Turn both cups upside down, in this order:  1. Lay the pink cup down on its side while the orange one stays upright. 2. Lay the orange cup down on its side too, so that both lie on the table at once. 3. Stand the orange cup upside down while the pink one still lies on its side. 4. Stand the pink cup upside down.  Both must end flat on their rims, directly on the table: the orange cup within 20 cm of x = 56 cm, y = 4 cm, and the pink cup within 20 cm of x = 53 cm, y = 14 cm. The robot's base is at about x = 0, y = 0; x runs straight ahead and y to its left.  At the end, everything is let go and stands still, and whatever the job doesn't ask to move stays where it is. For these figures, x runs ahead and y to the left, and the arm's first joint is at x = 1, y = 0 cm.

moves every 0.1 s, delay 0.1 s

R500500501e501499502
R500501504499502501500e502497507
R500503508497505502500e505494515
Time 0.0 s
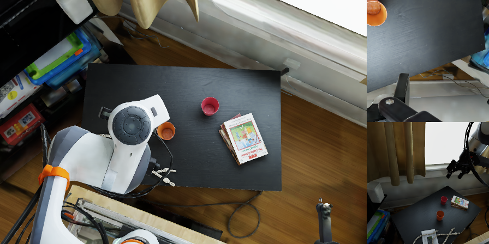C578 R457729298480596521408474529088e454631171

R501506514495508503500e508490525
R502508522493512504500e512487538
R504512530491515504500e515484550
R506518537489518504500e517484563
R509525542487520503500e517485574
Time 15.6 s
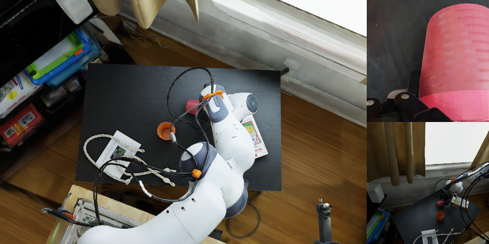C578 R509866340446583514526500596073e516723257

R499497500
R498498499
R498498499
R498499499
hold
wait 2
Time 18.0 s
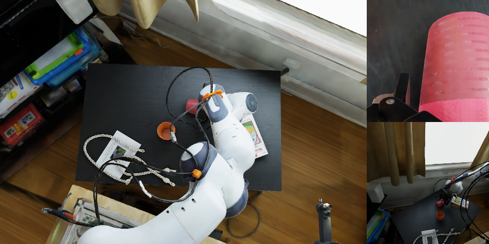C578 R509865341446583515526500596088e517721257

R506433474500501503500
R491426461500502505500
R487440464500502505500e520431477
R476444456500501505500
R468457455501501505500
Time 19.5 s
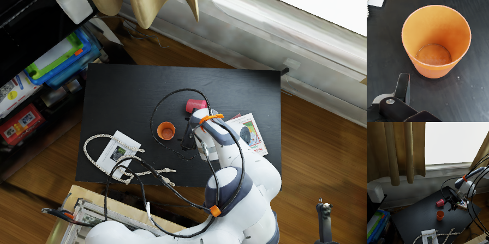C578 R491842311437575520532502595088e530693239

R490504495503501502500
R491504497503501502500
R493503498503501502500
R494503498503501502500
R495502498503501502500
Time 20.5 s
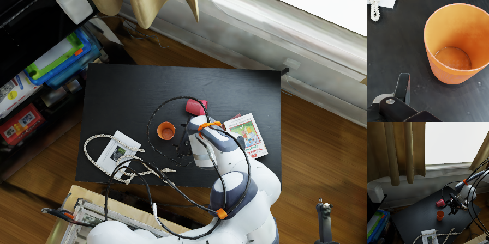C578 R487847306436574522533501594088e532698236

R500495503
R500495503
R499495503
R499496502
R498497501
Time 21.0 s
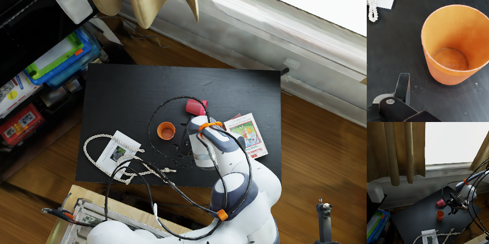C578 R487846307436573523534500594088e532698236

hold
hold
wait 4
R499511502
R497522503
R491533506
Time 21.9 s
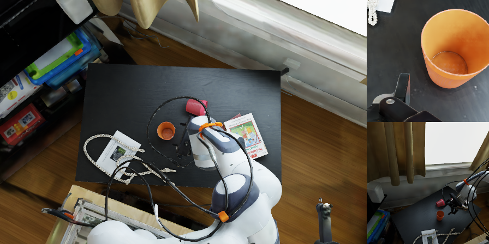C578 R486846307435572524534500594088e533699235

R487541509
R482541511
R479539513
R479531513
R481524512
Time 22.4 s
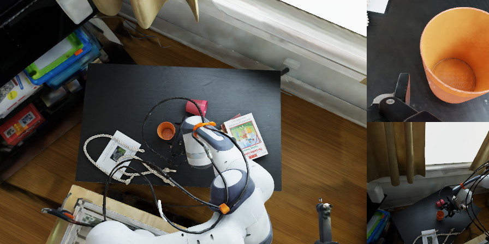C578 R479856310435572524535500594088e532709238

R485516510
R489511509
R495507507
R499505505
R501504504
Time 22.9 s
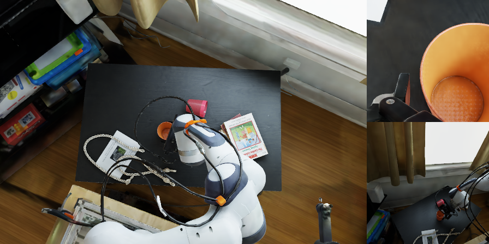C578 R473860312435572524533499594088e529714242

R502504504
R502504503
R501504503
R501504503498500500460
R500503502498500500460
R500502500498500500460
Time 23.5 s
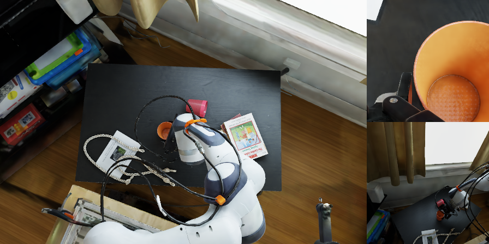C578 R473860313435572524534499594080e529714243

R500501498499500500460
R501501497499500500460
R501501497499500500460
R501501497499500500460
R501501497
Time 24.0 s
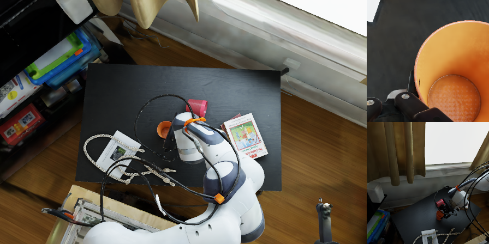C578 R473861314436573524534500594073e528714244

R501501497
R501501497
R501501497
R501491496
R502481496
R502475496498499496490
R501469496497498492490
R500469495495498485490
R498472495493497479490
R497479493491497475490
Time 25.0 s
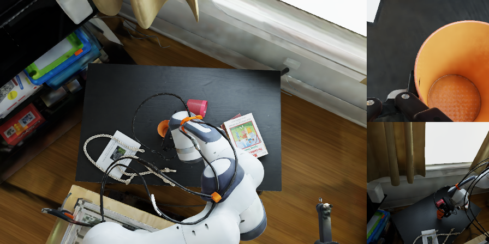C578 R474857314441578522535500594073e525708247

R496484492490496473490
R498487492490496472490
R500488493491497472490
R502489493491497472490
R502490493492498472490
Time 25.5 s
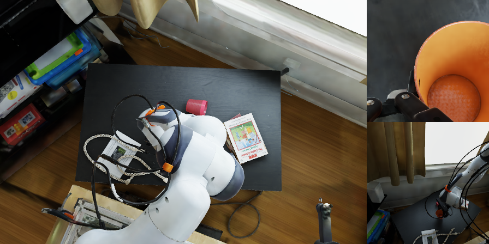C578 R473856312469594509532501595073e502693268

R502491493492498472490
R502492492492498473490
R501494492493497473490
R501496491492497474490
R501499490491498474490
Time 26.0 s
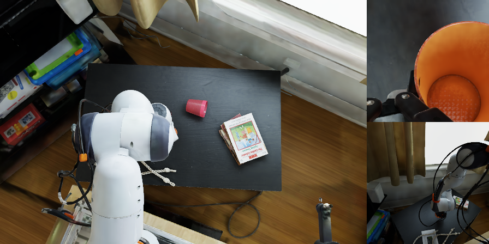C578 R474854312504600499530500595073e459688279

R503502490491498474490
R505511490492498474490
R509519489492498474490
R514526488492498476490
R518530488492498478490
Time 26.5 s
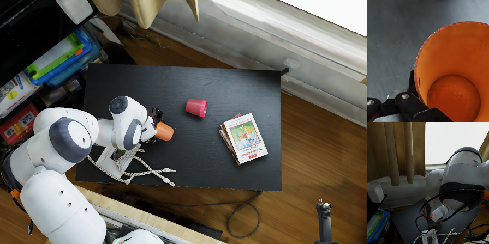C578 R470852311534593491529499596073e416695269

R520531489493498481490
R521530490493499484490
R521527490494499488490
R520523491494499491490
R519518490494500494490
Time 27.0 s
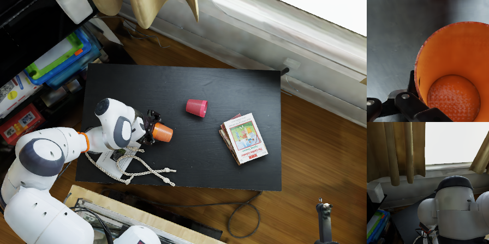C578 R470859311552584488527497596073e401712258

R518515489495500496490
R517514488495500498490e512509511
R516514487495500498490e513506512
R515515486495500499490
R513516486495501500490
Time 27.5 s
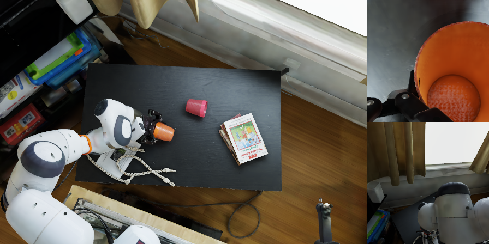C578 R472861312556582488526496596073e400717257

R512517485495501501490
R512516484495501501490
R512515483495501501490
R511514483495501501490
R511513483495501501490
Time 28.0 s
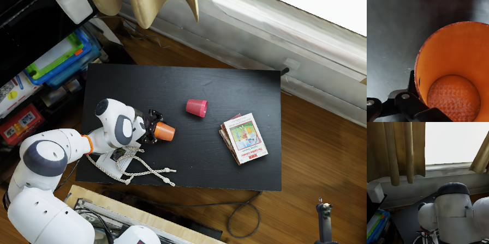C578 R472862312556582488526496596073e401718258

R511512483495500501490
R511512483495500501490
R510510486496501501490
R508507492
R504503498
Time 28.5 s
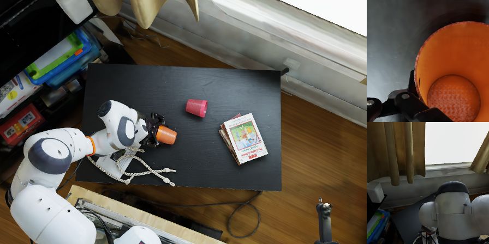C578 R474865308556581485527500596073e403718259

hold
R497501501
R497501500
R497501500
R497500500
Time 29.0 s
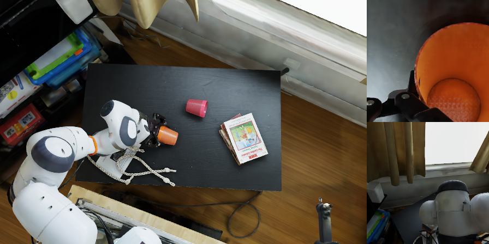C578 R475866308556582484528500596073e404719261

hold
hold
hold
hold
hold
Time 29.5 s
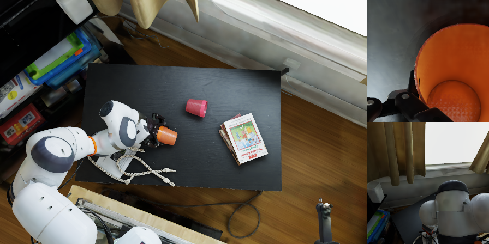C578 R475866308555582484527500596073e404719260

R501499500
R502499500
R502499500
R502499500500500499516
R502499500500500499516
R502499500500500499516
R502499500500500499509
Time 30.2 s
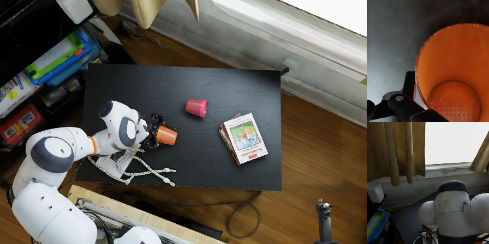C578 R474866308555582484527500596083e404719260

R502499500
R502499500
R502499500
hold
hold
hold
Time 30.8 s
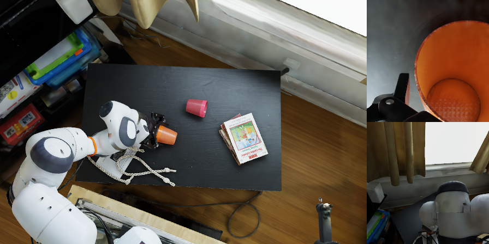C578 R475866309556581485526500596088e404718260

hold
R495491500500501502500
R491483501501501504500
R490479501502501509500
R489477500503500514500
R490477498504500521500
R491477496505500526500
R493477496505500530500
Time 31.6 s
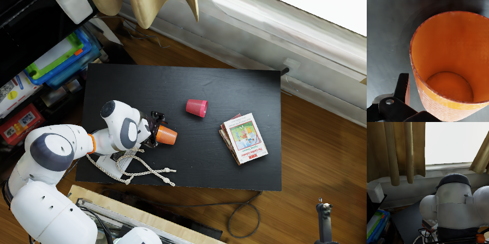C578 R474862309549587489526498596088e408711264

R495474498506500531500
R496472501507500532500
R498471503508500531500
R500471504509499530500
R502473504510498529500
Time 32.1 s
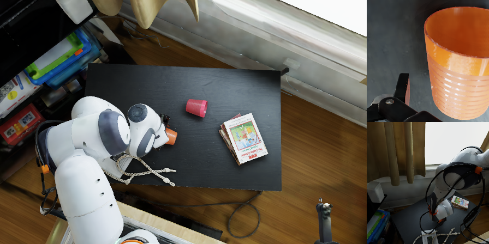C578 R475858307516599493529502596088e443693278

R505476504511497528500
R507478503511497527500
R509481503511497526500
R509483504511497525500
R507488503511498525500
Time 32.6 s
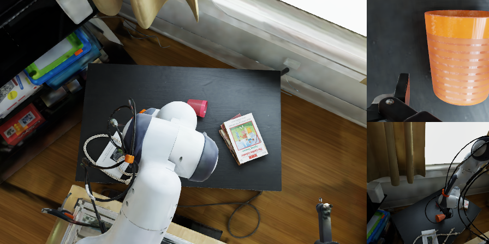C578 R478853306481598503529503596088e493687272

R506493503511498526500
R506497504511498526500
R508500507512498526500
R510502510512499524500
R509504512511499522500
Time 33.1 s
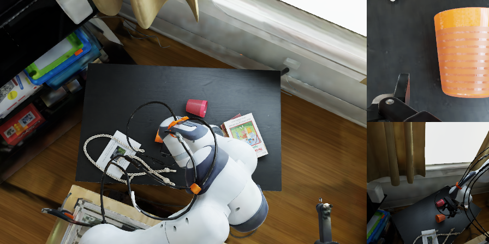C578 R481851302450586511528504596088e522693250

R507504513509499515500
R505505514508499512500e519534469
R504504513507499511500e514532473
R504505512507499510500
R508506510506500508500
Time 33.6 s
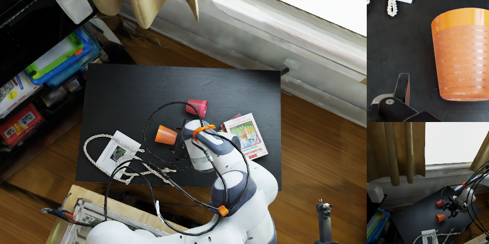C578 R482852303433573517528503596088e533704236

R509506509505500505500
R508503509504499503500
R506500509504498501500
R505498509504498500500
R505497508503498499500
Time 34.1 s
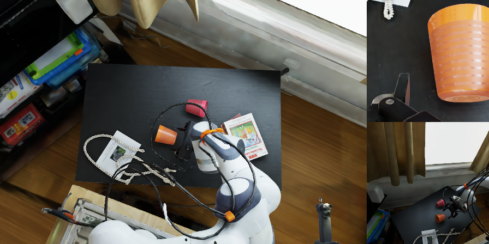C578 R483855303429568519528503596088e534710232

R506497506503499499500
R506498504
R504499502
R502500500
hold
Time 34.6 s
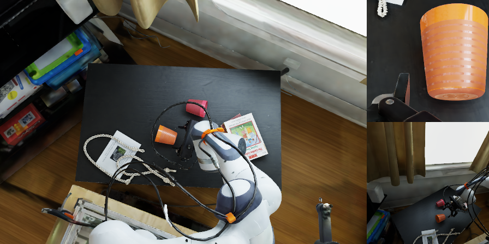C578 R484854305429568520527500596088e535710232

hold
hold
hold
hold
hold
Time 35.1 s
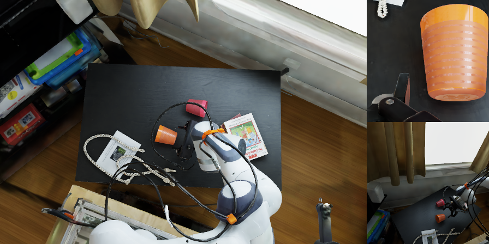C578 R484854305429567520528500596088e535711231

hold
R492508504
R484515507500501500500
R476522510
R472528512
R474529512
R478527512
R485523510499502498500
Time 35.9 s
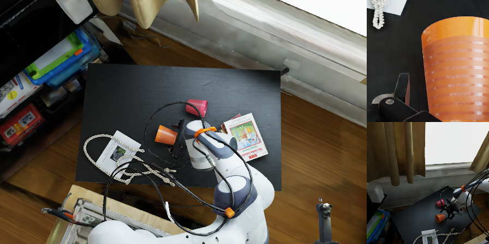C578 R475860307428566520527500596088e533717234

R490519508499502498500
R496513506499502498500
R499508504499502498500e495502510
R501505503499502498500e496499508
R502504502
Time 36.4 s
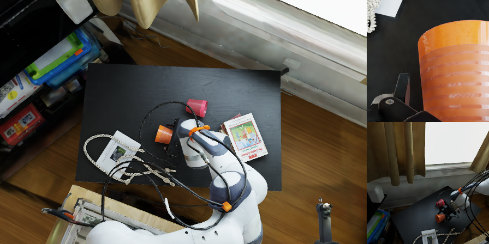C578 R471865309428566520527500596088e530723237

R502503501
R502503501
R501503500499501499460
R501502499499501499460
R501501498500500499460
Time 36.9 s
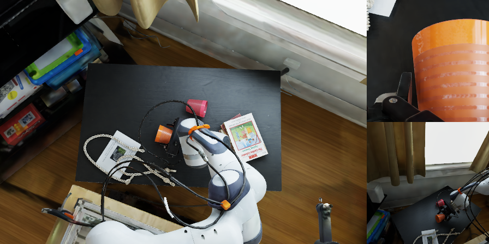C578 R471865310429567522529500596080e530723238

R502500498500500499460
R502500498500500499460
R502500498500500500460
R502500498500500500460
R502500498
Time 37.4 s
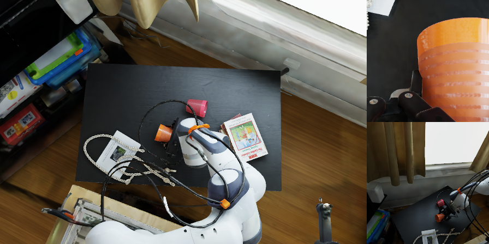C578 R471866310429567522529500596069e530722239

R502500498
R501500498
R501500498
R502489497499500499490
R504479497
R503473497498500495490
R500468498497500493490
R497469499495499487490
R494472499492499482490e477443542
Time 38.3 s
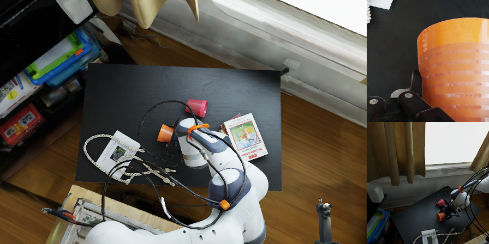C578 R475862310434572522529498596069e529716240

R493479499490499478490
R492484498489498475490
R493487498489498473490
R495489498489499473490
R496490499490500473490
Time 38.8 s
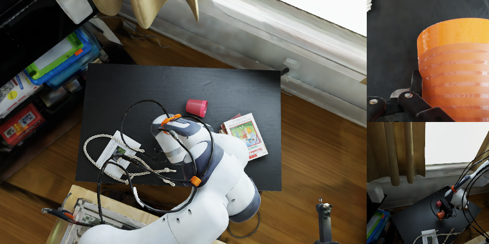C578 R475858309458590514527498596069e516700258

R496490499491500474490
R496491499491500474490
R495492498491501474490
R495494498492501474490
R494495497492501474490
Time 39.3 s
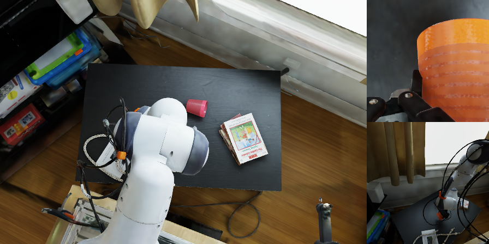C578 R477856310492600503526499597069e479689277

R493498495492501475490
R493501493491501475490
R495504494491501475490
R498509493491501474490
R501513493491501473490
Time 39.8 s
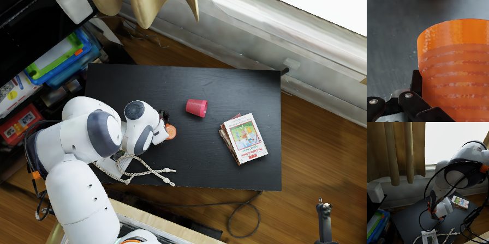C578 R475851310525597495525499597069e431690275

R506517492491500472490
R509521492491500472490
R512525492491500472490
R515528492492500474490
R518530493492500475490
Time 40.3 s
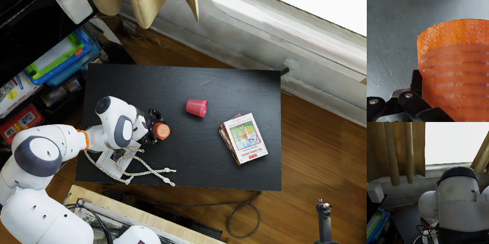C578 R472851310553584487525499597069e401705258

R519530493493500478490
R519529493493500481490e505550495
R517527492494500485490e511538503
R516524491494501489490
R514522490495502492490
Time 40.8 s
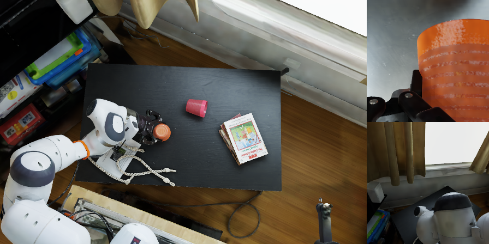C578 R474856311570570486523497597069e396721251

R513520490495502495490
R513519489496502496490e516510516
R513519488496502496490e517507518
R512520486496503497490
R509521485495503499490
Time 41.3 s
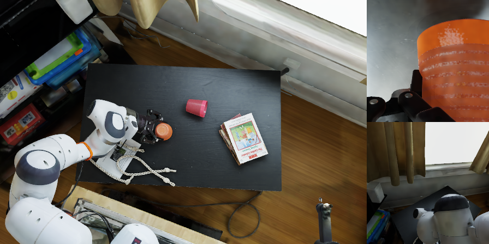C578 R475859312574566486522497598069e397724252

R507519484495503499490
R507517484496503499490
R507515483496502499490
R507515482496502498490
R507514482495502498490
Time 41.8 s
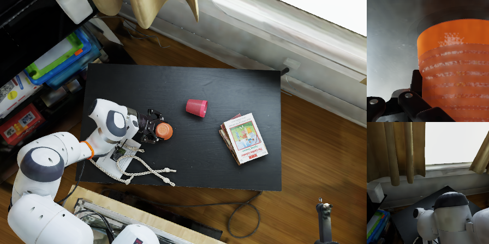C578 R475860313573567486522497597069e399725254

R508514483495502498490e510504510
R507513486496502499490
R506509491
R504504497
hold
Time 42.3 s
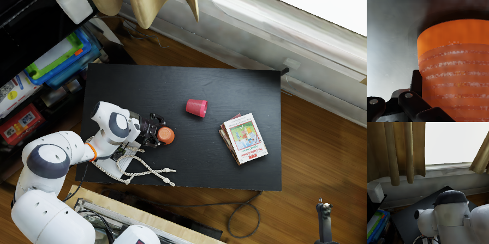C578 R477864308573565482524500597069e401725256

R498499500
R497498500
R498498499
R499498499
R500498498
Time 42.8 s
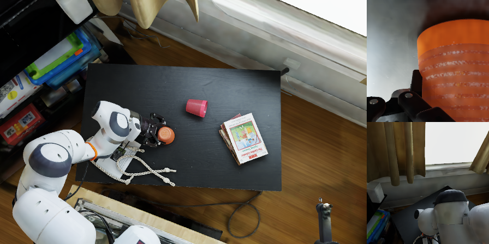C578 R477864309573566481524501597069e402726257

R500498499
R500498499
R501498499
R501498499
R502498499
R501498499
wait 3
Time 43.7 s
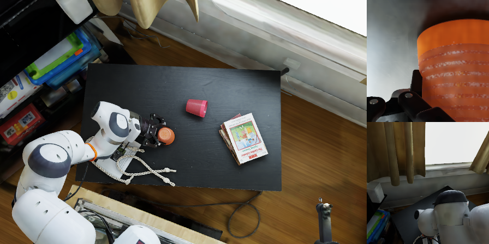C578 R477864308574565481524501597069e402726256

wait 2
R500499501500500500519
R500499501500500500519
R500500500500500500519
R500500500500500500512
hold
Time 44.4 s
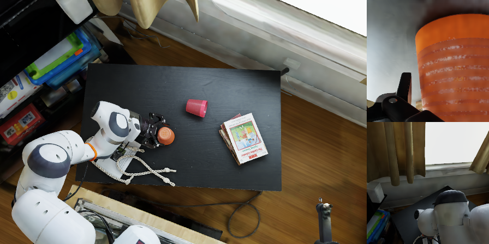C578 R477864308574565481524500597087e401725256

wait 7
R494488502
R488475505
R485457512
R484443516
R494437524e499447508
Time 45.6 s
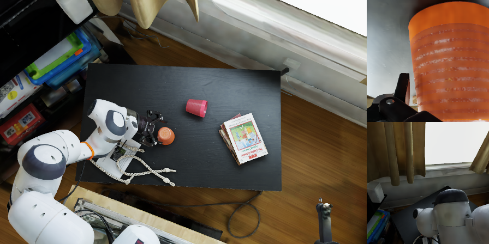C578 R475858311574565483524498597088e400721255

R504437529498501502500e507448514
R516451531498502504500
R525465532497503504500
R527478529497502504500
R529492531497501503500
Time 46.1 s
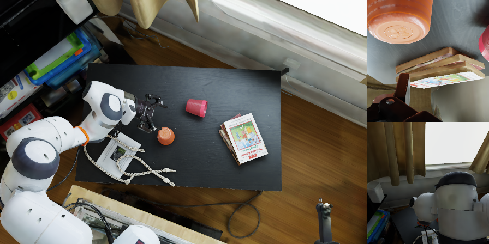C578 R478838323574565483525497597088e401708259

R529502533497500503500
R527508535497500503500
R527518536498499502500
R526525535
R523530531498498501500
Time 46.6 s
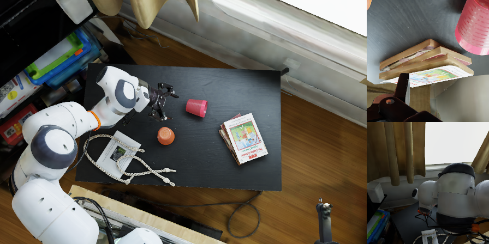C578 R488836333571568481528498596088e411708267

R518529525497498500500
R512530520497498500500
R507528517497498500500e527526512
R503527514497498501500e525522511
R501525512
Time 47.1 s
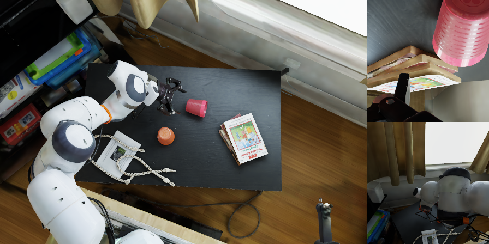C578 R495843340571568481527499596088e418716271

R501522511
R501520510
R501520508
R500520507e520514507
R500519506e520512507
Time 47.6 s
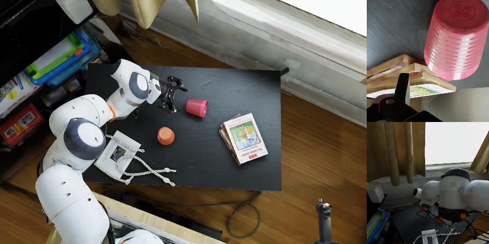C578 R496847342571568481526500596088e423719273

R500517505
R499513504
R498511503
R497510502
R497510501
